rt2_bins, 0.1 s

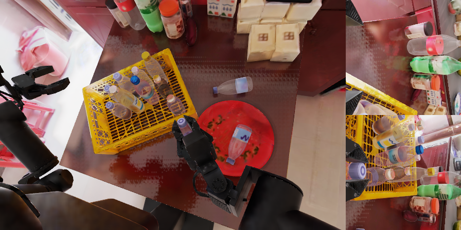R 283 -63 208, 61 60 -51, 66 -74 -9, 29. L 375 452 235, 76 -28 -58, -35 -94 -1, 103. Camera 195 -181 731, 19 27 -94, 25 -94 -22

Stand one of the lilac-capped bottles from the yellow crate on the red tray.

0 133 118 127 137 116 130 255 128 128 128 128 128 128 0
